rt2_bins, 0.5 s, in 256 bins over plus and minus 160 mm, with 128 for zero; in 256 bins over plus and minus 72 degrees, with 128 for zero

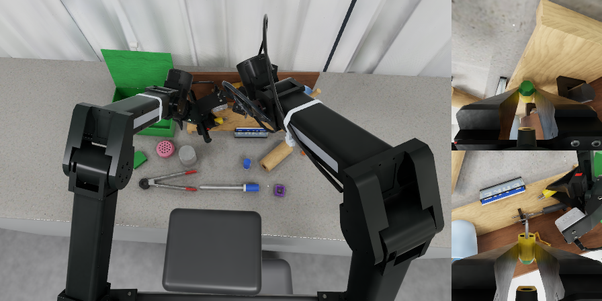R 463 -59 185, 48 13 -87, 21 94 25, 20. L 491 34 50, 18 -57 -80, 95 32 -1, 20. Camera 90 -10 814, 37 2 -93, 0 -100 -2

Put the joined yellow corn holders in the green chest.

0 128 128 128 128 128 128 236 125 128 142 127 131 130 235
